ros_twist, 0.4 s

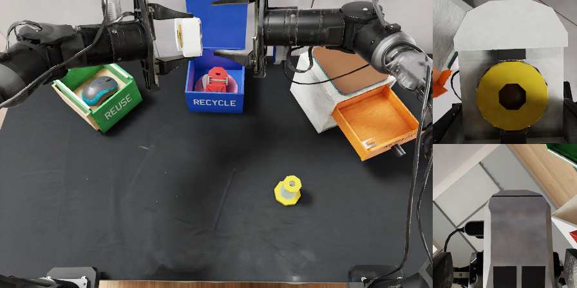R 431 1 305, 20 96 -17, -61 -1 -79, 76. L 411 61 309, 42 -85 -32, 62 2 78, 60. Camera -1 -5 718, 44 3 -90, 0 -100 -3

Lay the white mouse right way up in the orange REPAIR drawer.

right_twist: {linear: {x: 0.000, y: 0.000, z: -0.001}, angular: {x: -0.01, y: 0.01, z: 0.01}}
right_gripper: {position: 0.076}
left_twist: {linear: {x: 0.002, y: -0.002, z: -0.002}, angular: {x: 0.00, y: 0.00, z: -0.01}}
left_gripper: {position: 0.049}
